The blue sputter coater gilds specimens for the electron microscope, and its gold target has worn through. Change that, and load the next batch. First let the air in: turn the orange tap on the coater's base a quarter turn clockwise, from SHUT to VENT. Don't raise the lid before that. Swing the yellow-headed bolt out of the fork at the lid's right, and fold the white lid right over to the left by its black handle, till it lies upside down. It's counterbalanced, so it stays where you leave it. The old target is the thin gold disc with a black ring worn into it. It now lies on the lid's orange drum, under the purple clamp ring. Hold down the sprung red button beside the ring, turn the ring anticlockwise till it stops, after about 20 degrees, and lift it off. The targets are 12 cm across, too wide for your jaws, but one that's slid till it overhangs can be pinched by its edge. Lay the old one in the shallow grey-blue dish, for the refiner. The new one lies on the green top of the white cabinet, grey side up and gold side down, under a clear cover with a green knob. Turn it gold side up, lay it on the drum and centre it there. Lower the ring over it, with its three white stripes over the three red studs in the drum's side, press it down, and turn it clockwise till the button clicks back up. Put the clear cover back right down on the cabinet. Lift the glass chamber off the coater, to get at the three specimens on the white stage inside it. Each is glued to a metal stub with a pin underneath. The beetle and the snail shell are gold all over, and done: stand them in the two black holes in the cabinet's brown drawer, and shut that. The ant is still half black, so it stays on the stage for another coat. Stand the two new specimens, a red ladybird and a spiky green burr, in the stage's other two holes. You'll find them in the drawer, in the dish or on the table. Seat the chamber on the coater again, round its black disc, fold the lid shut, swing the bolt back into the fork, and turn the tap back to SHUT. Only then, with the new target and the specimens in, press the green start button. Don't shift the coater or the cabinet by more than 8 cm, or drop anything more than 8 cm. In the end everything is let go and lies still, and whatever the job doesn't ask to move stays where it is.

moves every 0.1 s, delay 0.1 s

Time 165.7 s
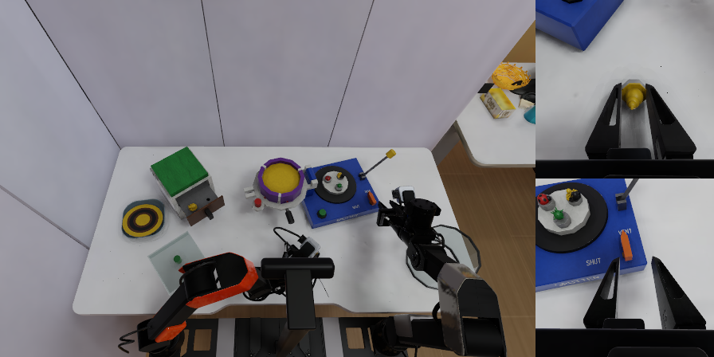C558 R596707360494555584600501506032 L543732331562552559570498429024

R529487481503507500500
R529487480503508499500
R530488480503508499500
R529488480503507499500
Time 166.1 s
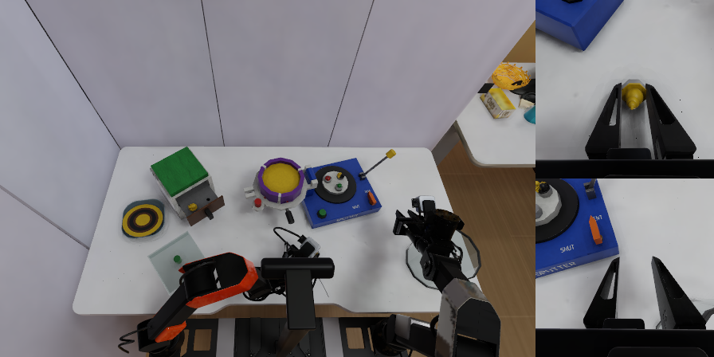C558 R608706352502555583600501497032 L543732331562552559570498429024

R530488480503507499500
R530488481503508499500
R531488481502508498500
R531487481502507498500
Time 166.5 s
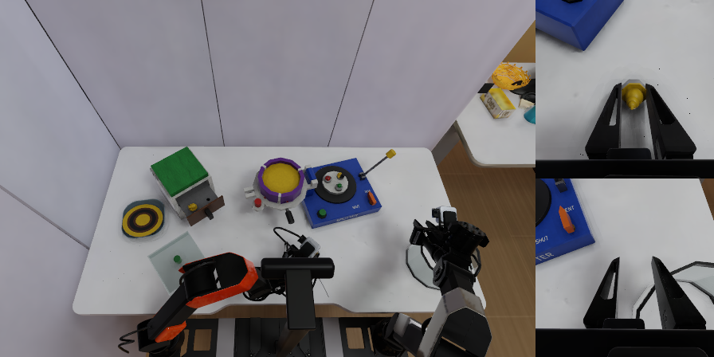C558 R619706343509557582599502488032 L543732331562552559570498429024

R532486481503508497500
R533486481503508497500
R531487480503508497500
R532487480502508497500
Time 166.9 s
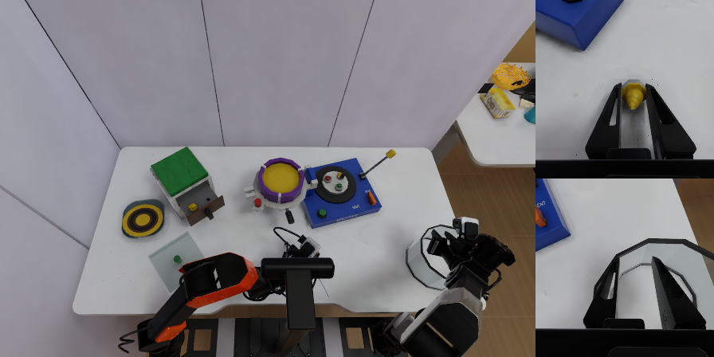C558 R630704335516557581598502479032 L543732331562552559570498429024

R532489480499507498500
R533490481498506498500
R533491481493504500500
R530492482489502502500
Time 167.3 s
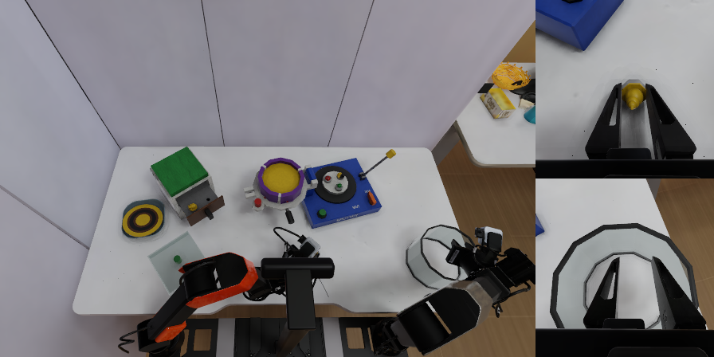C558 R641704327521561576596502472032 L543732331562552559570498429024

R523490490492501500500
R520491492494501499500
R517492492493500499500
R518492492494501499500
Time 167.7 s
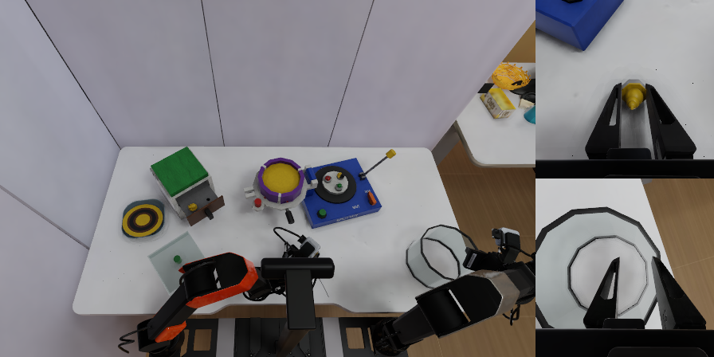C558 R648704322518572567596503471032 L543732331562552559570498429024

R515492494495501498500
R513492495496500498500
R509495499499500497500
R507499501501501496500
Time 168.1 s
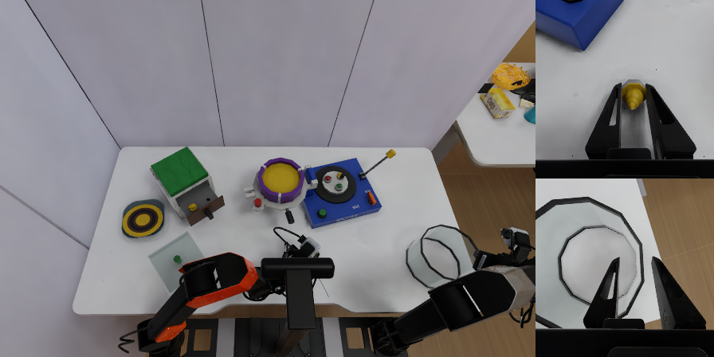C558 R652704319516578561596504471032 L543732331562552559570498429024

R504500501501500496500
R502501501501500497500
R503500502501500497500
R503498502501500496500
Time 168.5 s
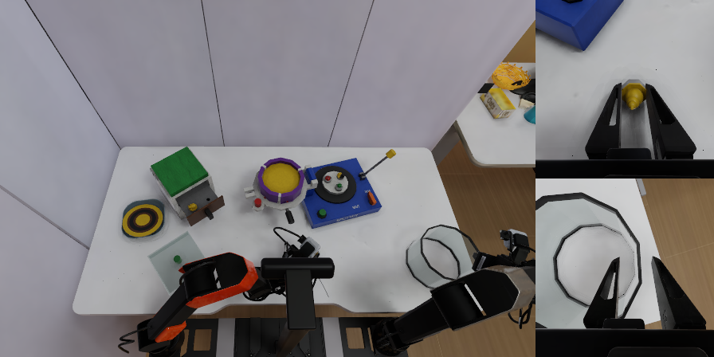C558 R653707319516578561595504470032 L543732331562552559570498429024

R504495501501500496500
R503494501501500497500
R503493502501500497500
R503492502501500496500
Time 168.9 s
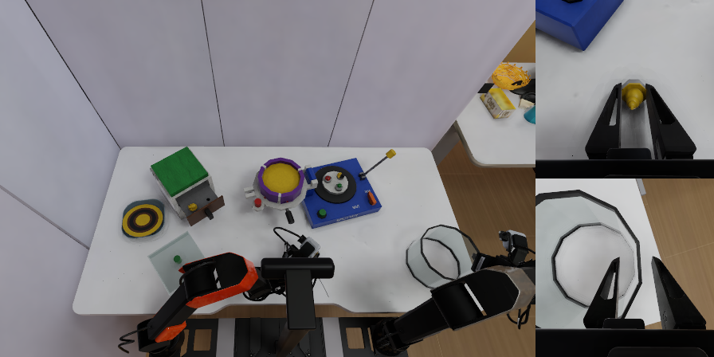C558 R653707319516578561595503470032 L543732331562552559570498429024

R504492502501500496500
R503495501
R502496501
R501498500
hold
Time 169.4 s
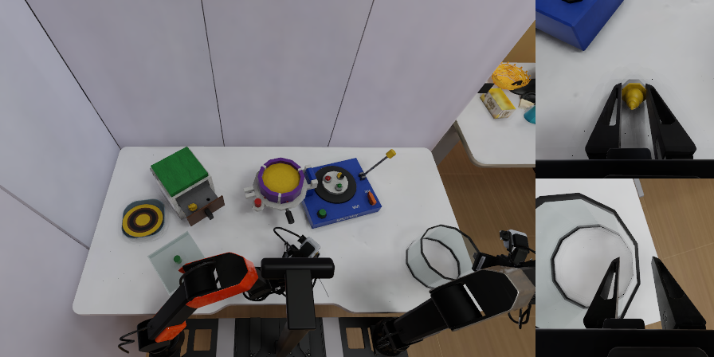C558 R653706319518577561595502470032 L543732331562552559570498429024

hold
hold
R502505502500495499500 L500491500
R504510505499491499500 L500481500
R503516504500494501492 L497470502500498500490
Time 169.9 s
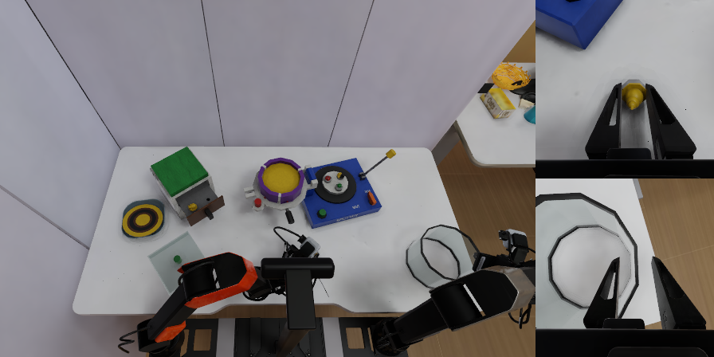C558 R654707319517577562597500474032 L542732330561554559570499428024

R501518502500498502492 L496460504500496497490
R497517500500499502495 L486461508499490495490
R497514500 L476469512497485495490
R498509500 L470477513496484497490
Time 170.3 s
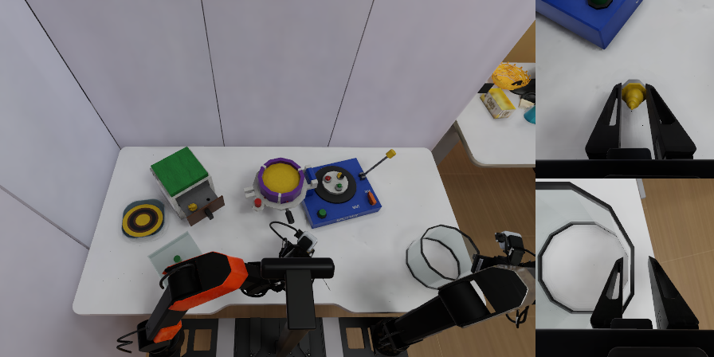C558 R655712320515577562597500477025 L536725332553558562577499436024

R498505500 L469479513496484498490
R498502500500500500475 L470479513496484497490
R498502500500500500475 L471479513496484497490
R498502500500500501489 L470478514497483497490
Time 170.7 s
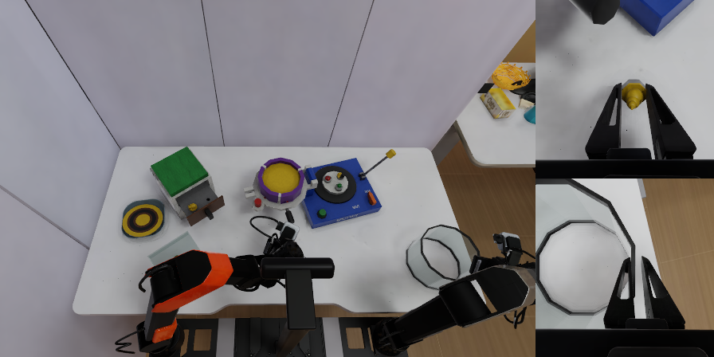C558 R655713320514577562597500478007 L522723336536565567590496456024

R499502500 L470478514497483498490
R499490500 L471477514496485498490
R499478500 L472477515496486497490
R494471506 L472475515495491497490
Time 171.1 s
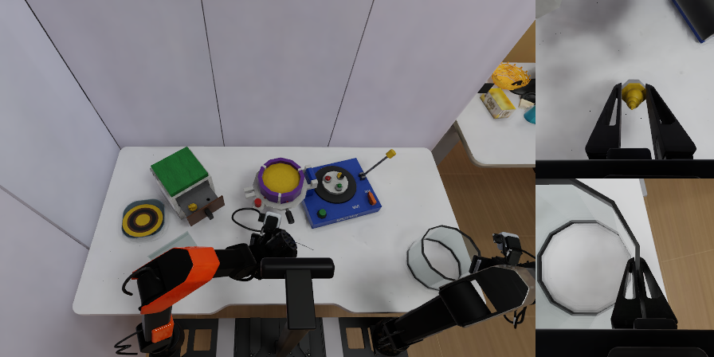C558 R654713320513578561597501477003 L508719340519571567597496477024

R490467514502499498497 L473474515495496498490
R482471521502499498497 L472471516495498498490
R477477525502499499497 L472471516495498498490
R474479527503498498497 L472470517495497498490
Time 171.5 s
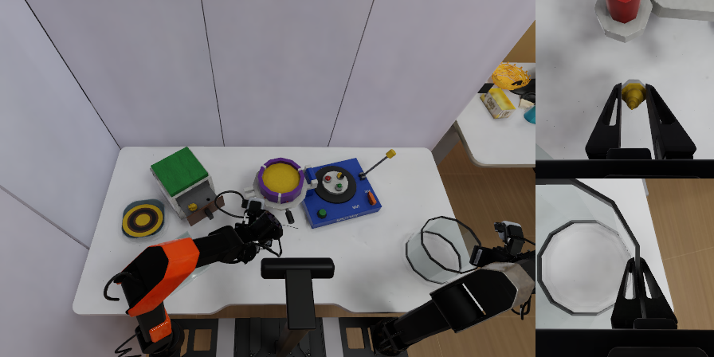C558 R650704324514579560597501476003 L496714343513579560598497483024

R474479528503498498497 L473470517495498498490
R475479528503498498497 L473470517495498498490
R475478528503497498497 L472471517495497498490
R475478528503497498497 L472472517496497499490
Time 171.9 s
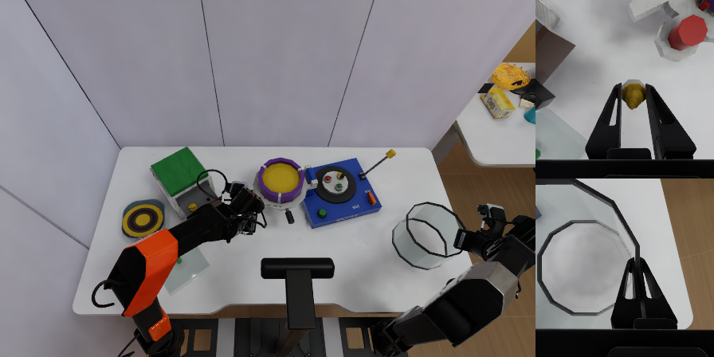C558 R640700333514580559597501475003 L484706348511586550599496484024

R474477528503498498497 L472473518496498500490
R473477528503498498497 L473474518495498500490
R473477528504497499497 L472476518495497500490
R473477528504497499497 L471484520495495500490
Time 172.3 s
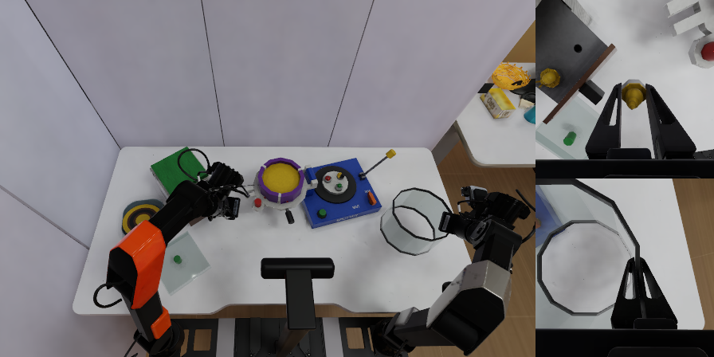C558 R630694342515580558597500476003 L473697351509591541599497486024

R474478528504498499497 L470492522495493501490
R473478528504498499497 L474506523495491502490
R473478528504498500497 L478517523496490502490
R472480529504498500497 L488527520495494501490
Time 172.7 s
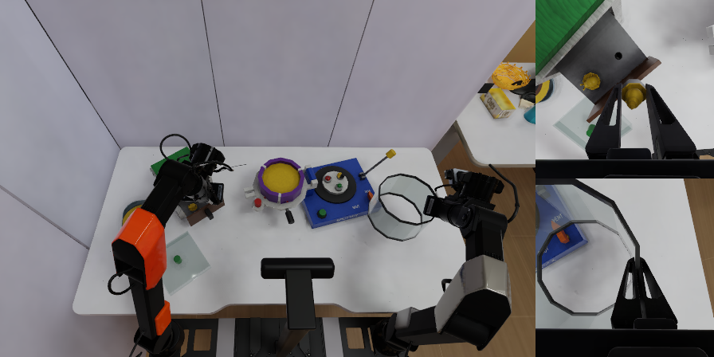C558 R621689351515580558597499476003 L461696358503594533600499495024

R472481530504498500497 L495531518494498500490
R471483529504498500497 L500520513496499500490
R471484529504498500497 L501507508
R470486529504498500497 L503498506
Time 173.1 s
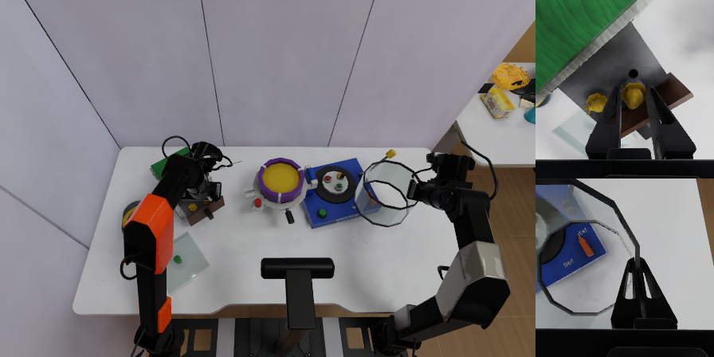C558 R611686361516580558597498477003 L458707362500597524600501499024

R470488529504499501497 L503494505503500498490
R470489528504499501497 L503494505504501498490
R470489528505499501497 L502495504504501499490
R470489528505499501497 L502495503
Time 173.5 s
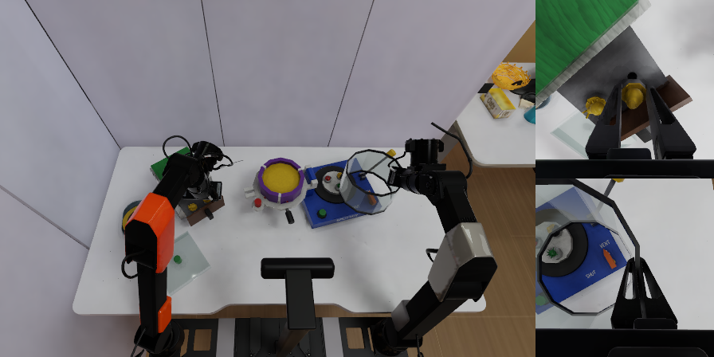C558 R600686371516580557597497477003 L459707362500597525600500499024

R470489528505499501497 L502497501
R470489528505499501497 L501499501
R470488528505499501497
R476497522505499502497
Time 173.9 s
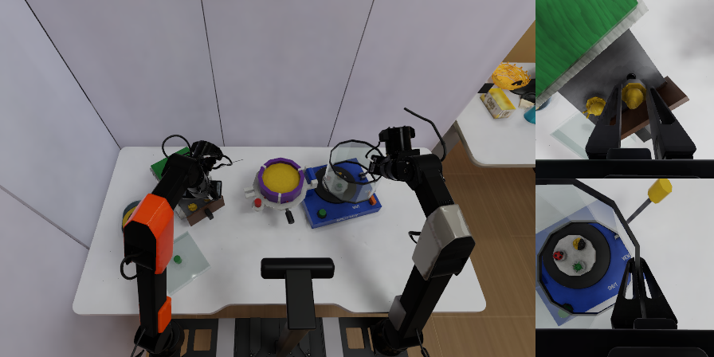C558 R589686380516580558597496478003 L459706363501597526600499499024

R483507517505500502497
R492513508503501501497
R497513504503501501497
R499508501504500502497
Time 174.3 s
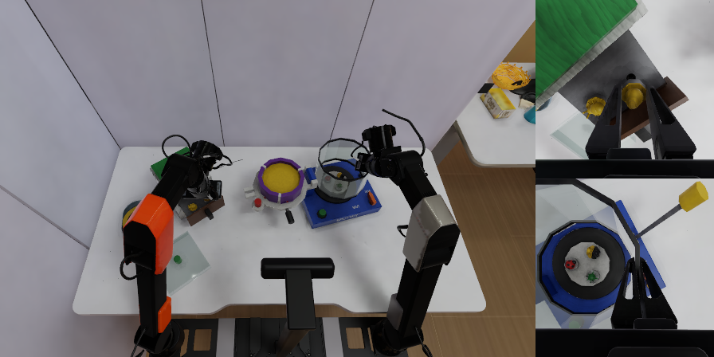C558 R583693385516580558598496478003 L459706363501596526600499499024

R499497501505500502497
R499494501505500502497
R498495503505500502497
R498497503505500502497
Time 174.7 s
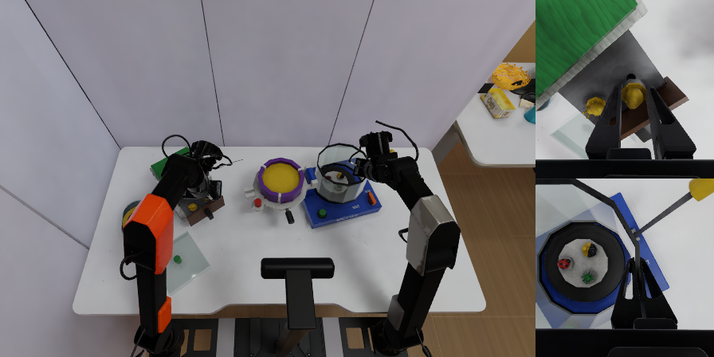C558 R583698385516580558598496478003 L459706363501596526600499499024

R499497503505500502497
R499495502505500502497
R498494503504500502497
R498496503504500502497
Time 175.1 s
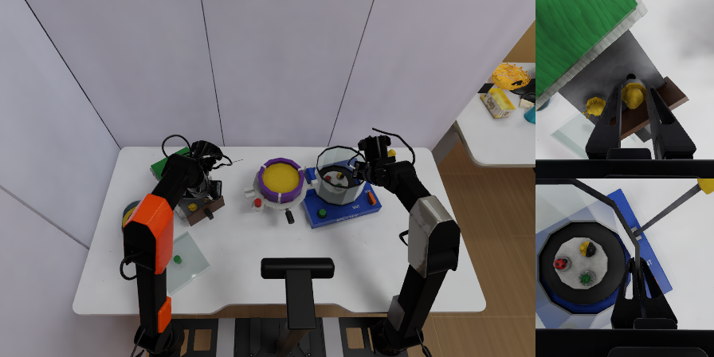C558 R583701384516579559598496478003 L459706363501596526600499499024

R498495503504500501497
R499494502503500501497
R499494501
R499493502
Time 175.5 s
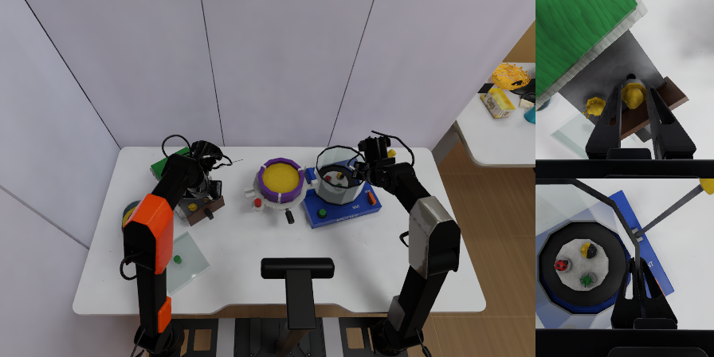C558 R583701385515579560598497478003 L459706363501596526600499499024

R499493502
R500493502
R500494502
R499494501
R499494501
R500494501
R500496502
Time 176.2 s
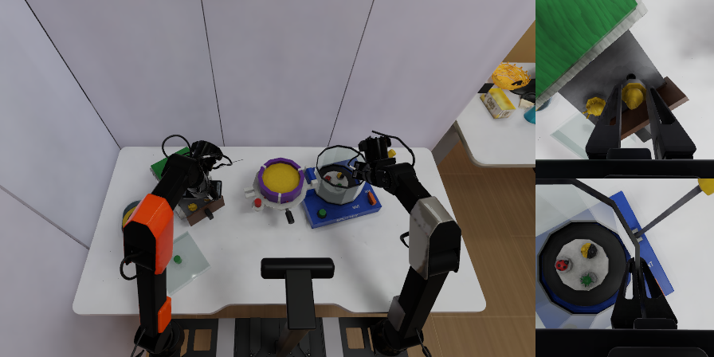C558 R583700385515578560598497478003 L459706363501596526600499499024

R499498501
hold
hold
hold
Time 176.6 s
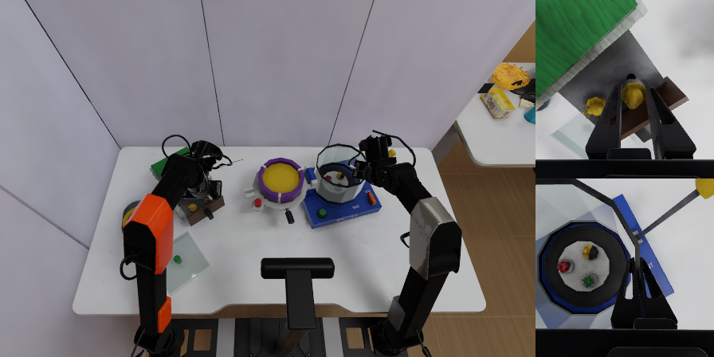C558 R583700385515578561598498478003 L459706363501596526600499499024

hold
R498501502 L499500502
R496502504 L497501505
R496503503 L497501504
R497503501 L498501503
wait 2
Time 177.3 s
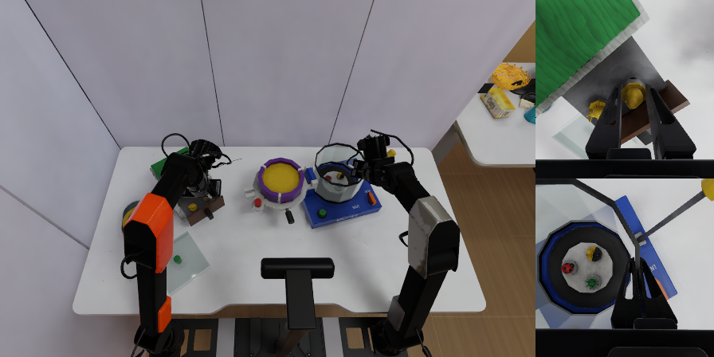C558 R582700386515578561598499478003 L458706364501596527600499499024

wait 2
R501502500
R502503500
R502505500
R501507500
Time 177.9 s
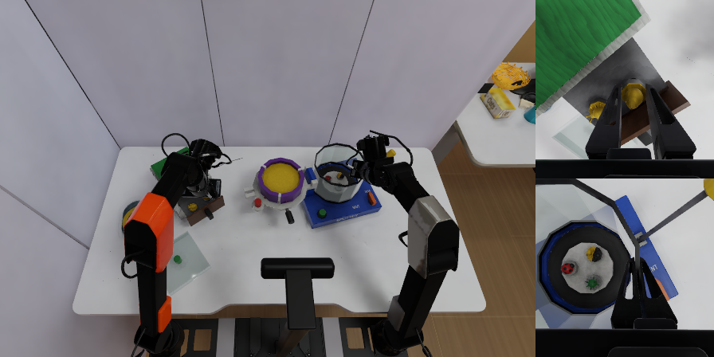C558 R582701386515578561598499478003 L458706364501596527600500499024

R501507499
R501507499
R501507499
R501507499
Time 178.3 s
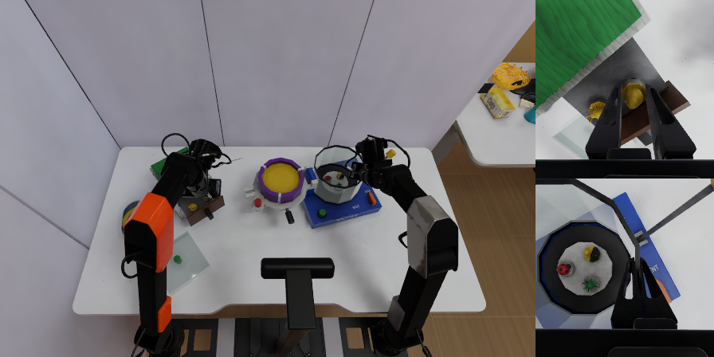C558 R582703386515577561598498478003 L458706364501596527600499499024

R501509500
R500512500
R500514500
R500515500
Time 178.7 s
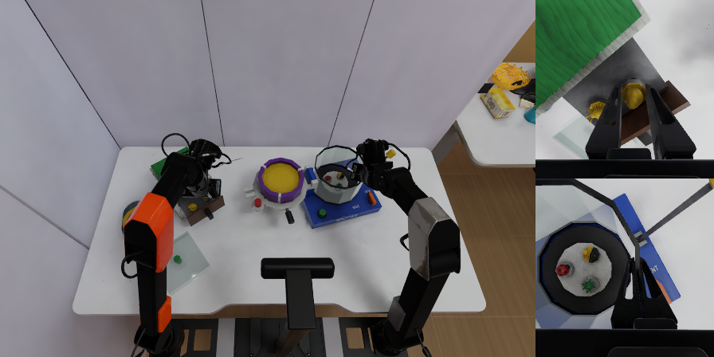C558 R582703386515576563598499478003 L458706364501596527600499499024

R500514500
R500512500
R500500500500500500497
hold
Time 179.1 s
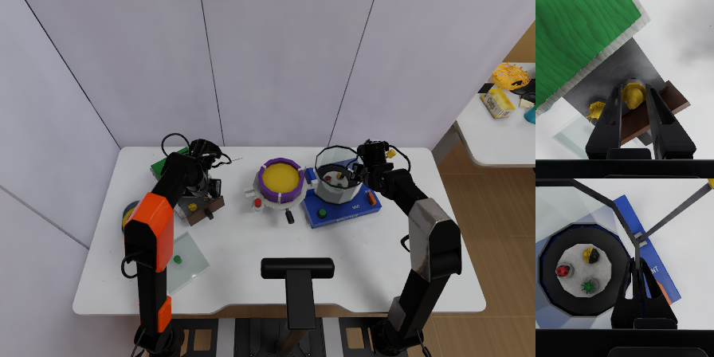C558 R583703386515575564597500478003 L458706364501596527600499499024

R500504499
R500504500
R500504500 L501502500
R500504500 L501505500
R500504500 L501507500
R500504500 L501508499
R500504500 L501504499
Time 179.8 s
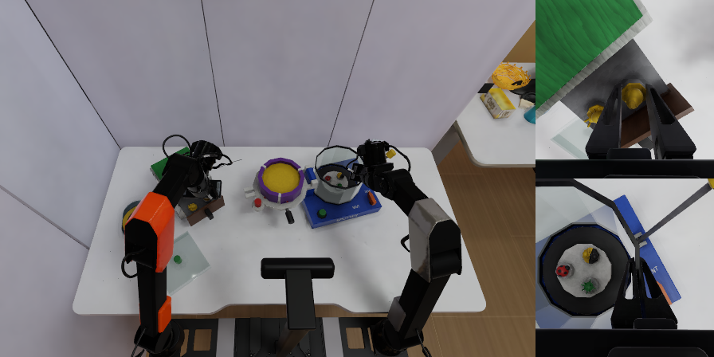C558 R583703386515575564597500478003 L458708364501597526600500499024

R500503499 L500504499
R500502499 L500505500
R500502499 L501504499
R500502499 L501504500
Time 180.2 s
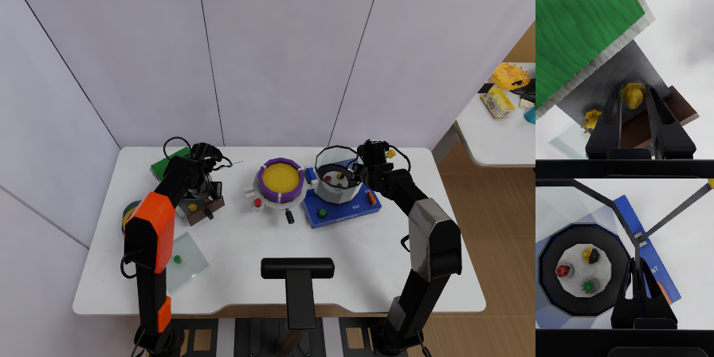C558 R583703386515575564597500478003 L458710365501596526600499499024

R500502499 L500506500
L500505500
L501505499
L501505499
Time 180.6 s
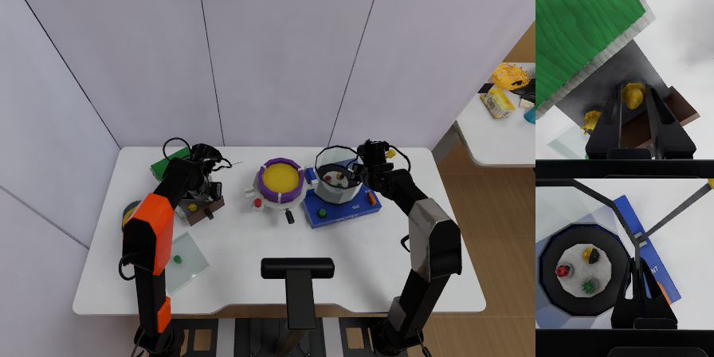C558 R583703386515575564597500478003 L458710365501596528600499499024

L500505500
L500505500
L500505500
L500505499
L500505499
L500500500500500500490
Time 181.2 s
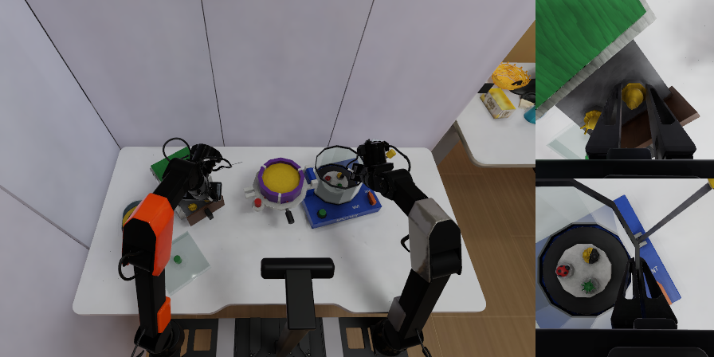C558 R583703386515575564597500478003 L458710365501596528600499499024

hold
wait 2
R500502500
R500504500
R500506500 L500500500500500500514
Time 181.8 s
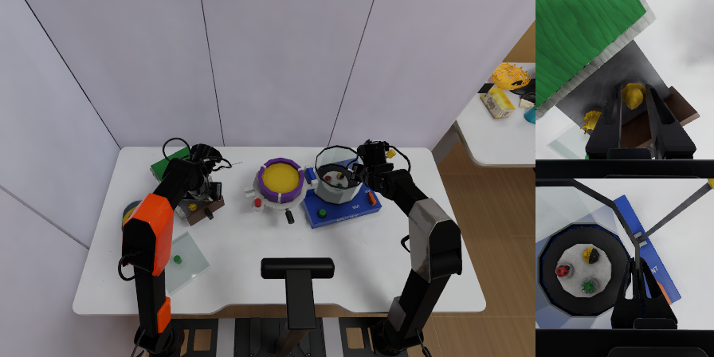C558 R583703386515575564597500478003 L458710365501596528600499499024

R500507500 L500500500500500500510
R500509500 L500500500500500500507
R500510500
R500510500 L500489500
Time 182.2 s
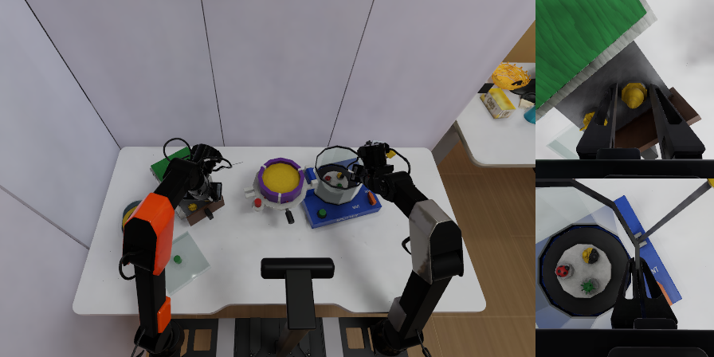C558 R583704386515574565597501478003 L458711365501596528600499499033

R500510500 L500481500
R500510500 L501480501
R500510500 L501488501
R500510500 L500491501
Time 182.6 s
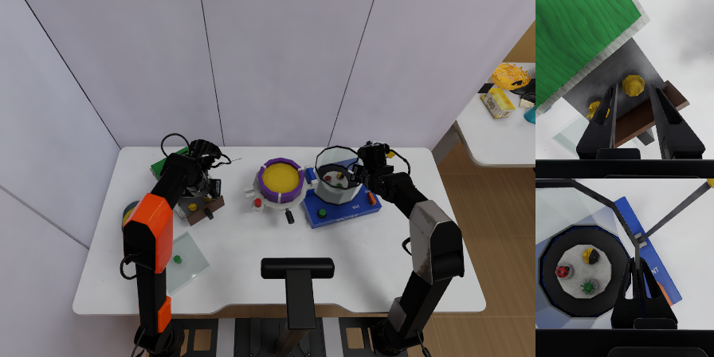C558 R583703386515574566597501477003 L458705364501596528600499499033

R500510500 L500490500
R500510500 L500490501
R500510500 L500491501
R500510500 L500492501
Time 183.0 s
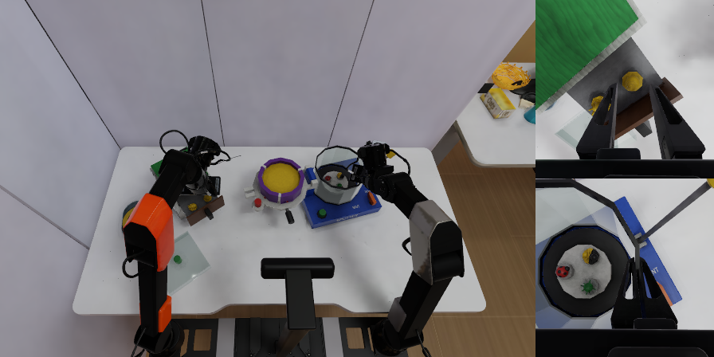C558 R583703386515574566597501477003 L458702364501596528600499499033

R500510500 L501491501
R500510500 L501492501
R500510500 L500495501
R500510500
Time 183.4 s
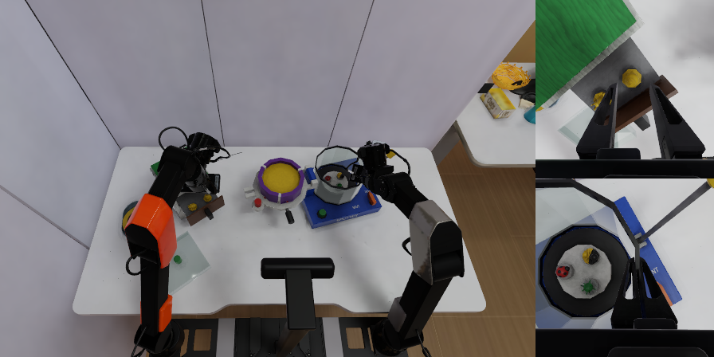C558 R583703386515574566597501477003 L458699364501596528600499499033

R500510500
R500510500
R500510500
R500510500
R500510500
R500510500
R500510500
R500503500 L504494493504493501494
R500497501 L507488486507486502494
R500498501497500500521 L513486481509486502491
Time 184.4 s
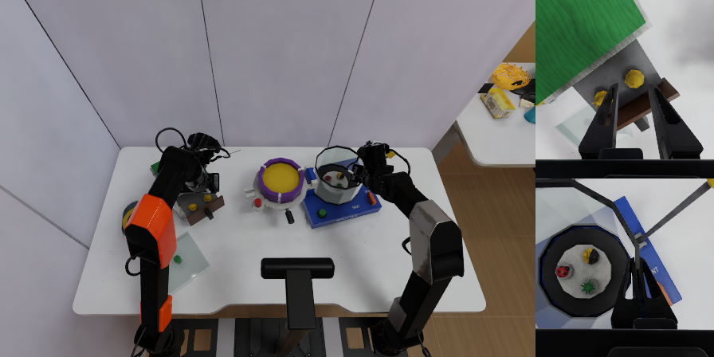C558 R583703386515574565597500477003 L458698364497595530600500508029

R500499500499500500521 L516487481510487502493
R501500499499499499514 L520496482509487502492
R501501498 L524503483509487503495
R501486498 L526508484508487503493
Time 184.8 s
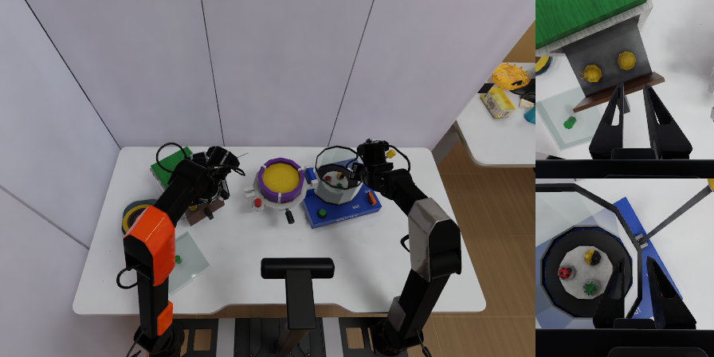C558 R582703387515575565597501477022 L463695358485590540594501533019

R501471498 L526511485507487503494
R496467496502497497500 L514516488504486502491
R491471493504495493500 L502521489500486501494
R484485485504491488500 L491522499499490501492
